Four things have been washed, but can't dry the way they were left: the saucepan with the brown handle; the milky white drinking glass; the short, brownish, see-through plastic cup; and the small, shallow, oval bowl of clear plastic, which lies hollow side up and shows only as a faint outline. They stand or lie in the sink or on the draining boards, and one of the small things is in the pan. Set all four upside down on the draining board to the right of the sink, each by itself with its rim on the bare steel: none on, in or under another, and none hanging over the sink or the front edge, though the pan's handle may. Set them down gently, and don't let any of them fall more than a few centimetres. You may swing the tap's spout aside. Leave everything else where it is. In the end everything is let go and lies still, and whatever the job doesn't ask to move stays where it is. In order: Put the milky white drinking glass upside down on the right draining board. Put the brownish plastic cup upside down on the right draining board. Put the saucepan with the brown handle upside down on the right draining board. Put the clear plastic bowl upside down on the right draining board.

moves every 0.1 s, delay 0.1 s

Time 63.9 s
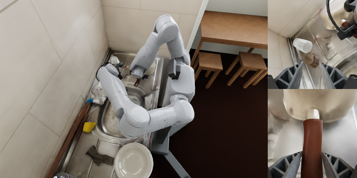C554 R513741452509589545596505472031e544615432 L472693435506564577566555449027e502644316

R499515496
R500516496
R500516497
R500516497
R500516497e485510506
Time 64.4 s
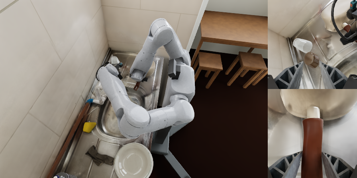C554 R513748451508589545596505472031e537619431 L472693435506564577566555449027e502644316

R501514497e487509507
R501511496
R501508497
R500505498499500500522
R500502499499500500522
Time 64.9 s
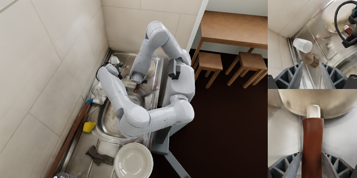C554 R513752450509589545596505472033e533622432 L472693435506564577566555449027e502644316

R500501499499501500518
hold
hold
hold
hold
R500494498500500500531
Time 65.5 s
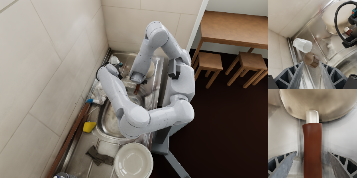C554 R513753450509589544596504472051e534622432 L472693435506564577566555449027e502644316

R500488497500500500531
R498485497500500501518
R499485497
R499485497
R499485497
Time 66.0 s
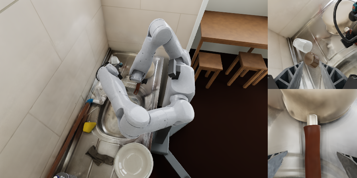C554 R513746449509589544596504471082e538618432 L472693435506564577566555449027e502644316

R499485497
R499488498
R499494499
Re503499494
Re502499494
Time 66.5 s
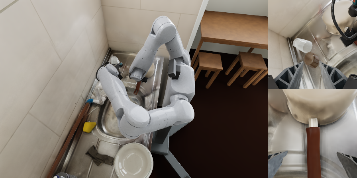C554 R512742447509590544596505471082e542616433 L472693435506564577566555449027e502644316

hold
hold
hold
R500498502499502501500e503498502
R498491504494510504500e512492510
R494482504487521509500e525486523
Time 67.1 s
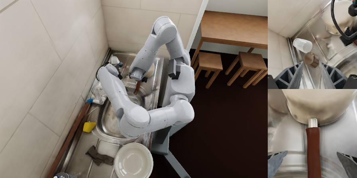C554 R512741448510591540594505465082e547614435 L472693435506564577566555449027e502644316

R489473503481530514500e539482534
R483465498473535518500e552483543
R476456492465537522500e563487549
R469446487459537525500e571496553
R465436485454535527500e574508554
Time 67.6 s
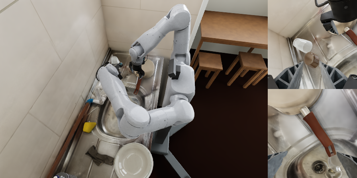C554 R503722445488598487553495415082e570610454 L472693435506564577566555449027e502644316

R463427486451531528500e572520554
R466421492451527527500e565530551
R472420498454522525500e556537546
R479427504458517522500e544539540
R486439507465512518500e532537533
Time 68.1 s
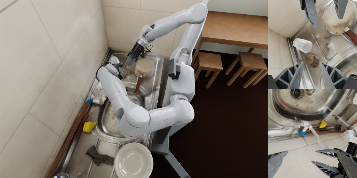C554 R487684442434545440527440425082e599620476 L472693435506564577566555449027e502644316

R492455507474508513500e521530524
R496473504484504508500e511519515
R499489501494501504500e504509507
R500497500
hold
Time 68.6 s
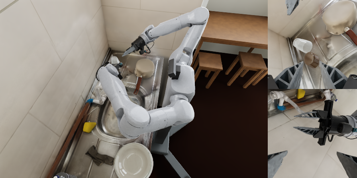C554 R485671445425520438530426440082e606630484 L472693435506564577566555449027e501644317

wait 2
L503508502498500500500e499499503
L513529505492499498500e497497512
L527559506484498497500e493495525
L540584500476498497500e492493537
L548600486470498499500e492494546
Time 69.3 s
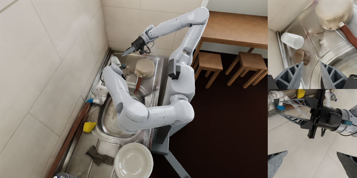C554 R485671444425520437530426440082e606630484 L480713436505578562570542443027e500642325

L551605468466499502500e494495552
L548600448463501506500e497497555
L540586434464503510500e500499555
L530567428467504511500e503501550
L520547430471505511500e505503543
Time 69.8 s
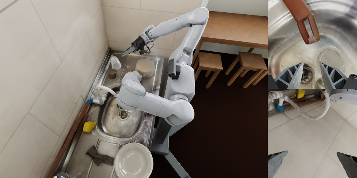C554 R485671444425520437530426440082e606630484 L499759409491599506568511427027e499641348

L511529444478505510500e505503533
L506515465487504507500e504503521
L503506486495502503500e502501509
L502502496
L501501498
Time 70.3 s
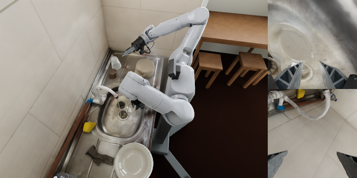C554 R485671444425520437530426440082e606630484 L501767394480597486564502423027e500641359

L500501498
hold
hold
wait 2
L498510498e496508503
L495529495e490522506
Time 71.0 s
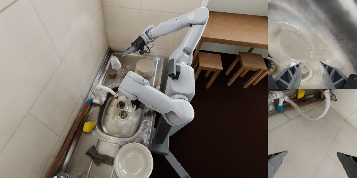C554 R485671444425520437530426440082e606630484 L501768394480597486563502423027e500643360

L495534493e489526507
L499519494e494515504
L500505499
hold
hold
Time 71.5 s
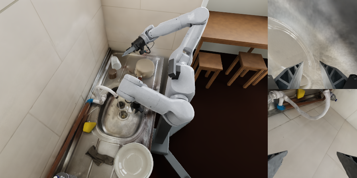C554 R485671444425520437530426440082e606630484 L500776392480597486564502423027e497649362

hold
L499500501500500500473
L499500501500500500473
L500500500500500500486
L501500500500500500487
L501500500500500500487
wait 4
L500491500e502492496
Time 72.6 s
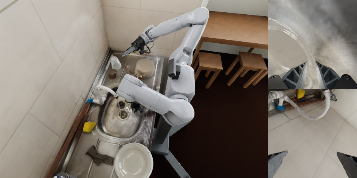C554 R485671444425520437530426440082e606630484 L499776392480597486564502423015e498646360

L497469501500499499490e510474488
L496444501e521454478
L496430502501500501490e530446473
L500434501501501502493e533451473
L501454500501501502494e525468481
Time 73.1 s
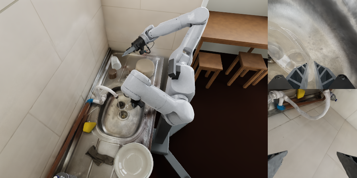C554 R485671444425520437530426440082e606630484 L500752392481597485564500423008e505632354

L501480500501501501494e512486491
L500495500
hold
hold
hold
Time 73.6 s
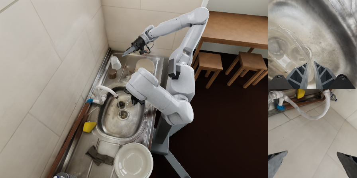C554 R485671444425520437530426440082e606630484 L500747392480597486563502423008e510627349

L502498504501497498494e499501498
L507493515505490492494e494504491
L512485532511483483494e488510481
L513471549517477474494e484515473
L508453561523473468494e482520467
L497432567529472464494e482524462
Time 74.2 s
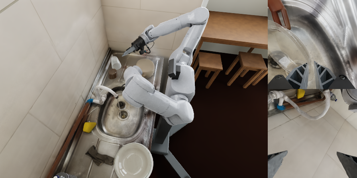C554 R485671444425520437530426440082e606630484 L507735410520598507583487446008e505632340

L481412562533474463494e484527460
L463398547536477465494e488528461
L450395527537480470494e492527464
L445406507534484477494e495524469
L451426493527488484494e497520477
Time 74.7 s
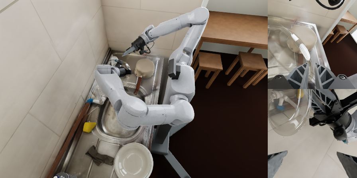C554 R485671444425520437530426440082e606630484 L491685430553547570584462462008e500643323

L467456491516492491494e499512486
L486483495506497497494e499505495
L498497499
hold
hold
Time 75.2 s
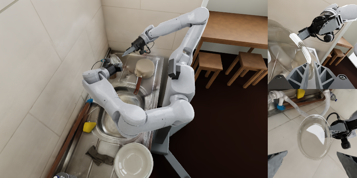C554 R485671444425520437530426440082e604631486 L483674428551533579584461462008e499647318

hold
R494503494500498500500e491500505
R481507480501495500500e471503517
R472509472500494501500e458509525
R477506476498495502500e465511522
R489504489498497500500e482507511
R497502498
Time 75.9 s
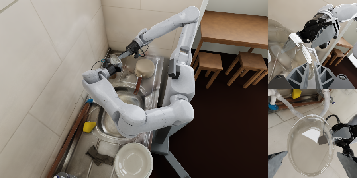C554 R476674435429518432537427442082e594633492 L483674428551533579584461462008e499647318

hold
hold
hold
R499500500500500500460
R500500500500500500460
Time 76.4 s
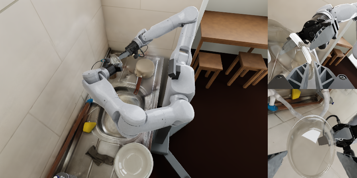C554 R475674435429519432536427442071e593633492 L483674428551533579584461462008e499647318

R500499500500500500460
R500500500500500500460
R500500500500500500460
L500500500500500500520
L500500500500500500520
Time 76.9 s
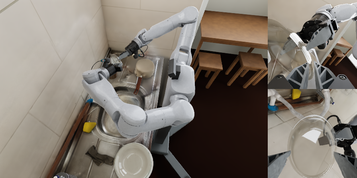C554 R475674435429519432536427442071e593633492 L483674428551533579584461462012e499647318

L500500500500500500514
hold
hold
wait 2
R502497502 L498495497
R503494505 L496490495
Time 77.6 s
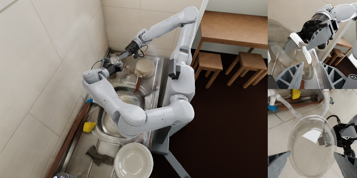C554 R476674435429519432536427442071e593633492 L483673427552533579584461462026e499647318

R504492506 L495486494
R503491507 L496486494
R502493506 L497488495
R501496504 L498493497
R500499502 L499497499
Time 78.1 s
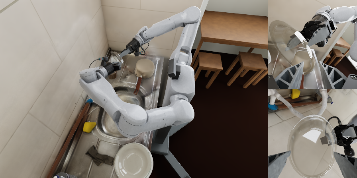C554 R477670438429519432536427442071e596633491 L481668425552533579584461462026e500646318

L499498499
L499498499
L500498499
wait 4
R497506504501502498490e498497498
R490523515504507490490e491489493
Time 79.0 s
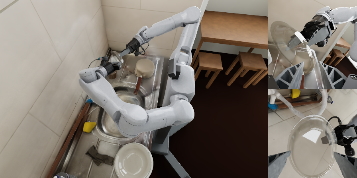C554 R477671438429519432535427442071e594631489 L481668425551533579584461462026e500646317

R483545530508512481490e480478486
R483565540512516473490e467471479
R489581547516518467490e454468473
R500589546519517463490e441471467
R511590541521514461490e431478463
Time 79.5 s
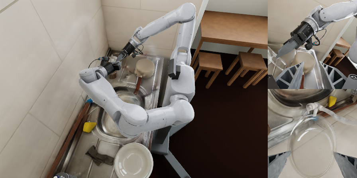C554 R471705459435567463479438424070e577621479 L481668425551533579584461462026e500646317

R521585531521510460490e426488461
R528577521520507462490e426499461
R531566511518503467490e432508462
R531554502514500472490e443514466
R526539498510499478490e457515474
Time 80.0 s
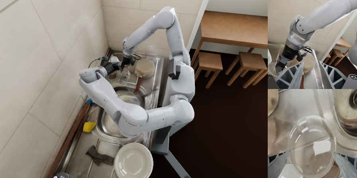C554 R485740469487599496445489417070e547618463 L481668425551533579584461462026e500646317

R516523497506499487490e474511484
R506510498503499495490e489505493
R501503499
hold
hold
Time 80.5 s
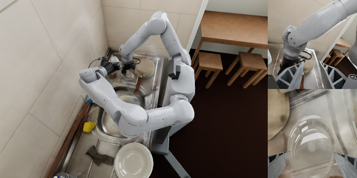C554 R489746469498600502445501416070e537622458 L481668425551533579584461462026e500646317

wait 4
R500506500
R500512500
R501515499
R501511500
R501508500
R500504500499500500514
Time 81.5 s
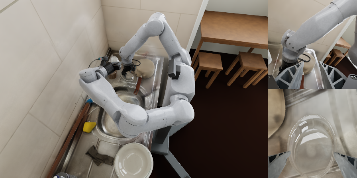C554 R489752469498600502445501416070e535624458 L481668425551533579584461462026e500646317

R500502500499500500513
R500501500500500500511
hold
hold
hold
